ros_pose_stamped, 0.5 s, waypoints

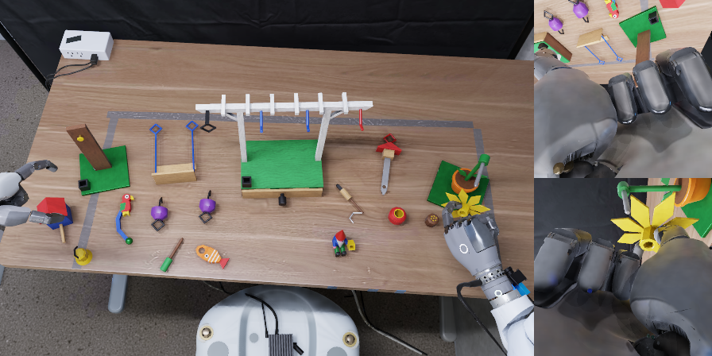R 441 -399 145, 85 -36 -39, -53 -64 -56, 20, tips -44 -152 233, -42 -180 234, -20 -146 137, 1 -146 132, 19 -154 122. L 370 471 279, 16 -51 -85, 93 37 -5, 96, tips -48 118 233, -51 231 232, -8 146 136, 12 148 131, 31 153 121. Camera 26 25 1133, 43 2 -90, 5 -100 0
right_pose: {position: {x: 0.4409, y: -0.3989, z: 0.1448}, orientation: {x: -0.722, y: 0.419, z: -0.546, w: 0.070}}
right_gripper: {position: 0.0202}
right_thumb: {thumb_x: -0.0440, thumb_y: -0.1518, thumb_z: 0.2328}
right_index: {index_x: -0.0424, index_y: -0.1797, index_z: 0.2342}
right_middle: {middle_x: -0.0203, middle_y: -0.1457, middle_z: 0.1371}
right_ring: {ring_x: 0.0006, ring_y: -0.1462, ring_z: 0.1316}
right_little: {little_x: 0.0195, little_y: -0.1537, little_z: 0.1220}
left_pose: {position: {x: 0.3700, y: 0.4708, z: 0.2795}, orientation: {x: 0.535, y: 0.799, z: -0.173, w: 0.214}}
left_gripper: {position: 0.0959}
left_thumb: {thumb_x: -0.0483, thumb_y: 0.1177, thumb_z: 0.2333}
left_index: {index_x: -0.0509, index_y: 0.2309, index_z: 0.2316}
left_middle: {middle_x: -0.0079, middle_y: 0.1462, middle_z: 0.1361}
left_ring: {ring_x: 0.0124, ring_y: 0.1478, ring_z: 0.1306}
left_little: {little_x: 0.0310, little_y: 0.1535, little_z: 0.1207}

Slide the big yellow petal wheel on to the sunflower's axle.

right_pose: {position: {x: 0.4652, y: -0.4151, z: 0.1660}, orientation: {x: -0.689, y: 0.306, z: -0.653, w: 0.069}}
right_gripper: {position: 0.0000}
right_thumb: {thumb_x: -0.0441, thumb_y: -0.1516, thumb_z: 0.2329}
left_gripper: {position: 0.0960}
